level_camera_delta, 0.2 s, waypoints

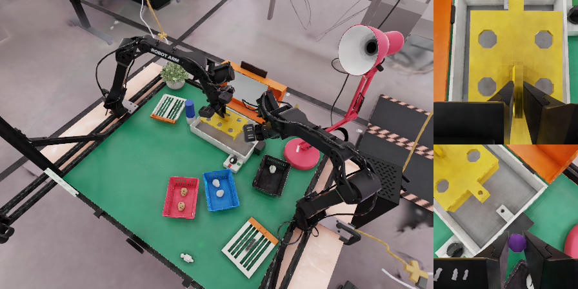R 177 769 560, -10 88 46, 99 2 17, 13. L 27 796 680, 38 89 -24, -58 2 -81, 7. Camera 914, 0 83 55, 100 0 0

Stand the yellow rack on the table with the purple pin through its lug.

R500500500500500500487 L484481492497498489493
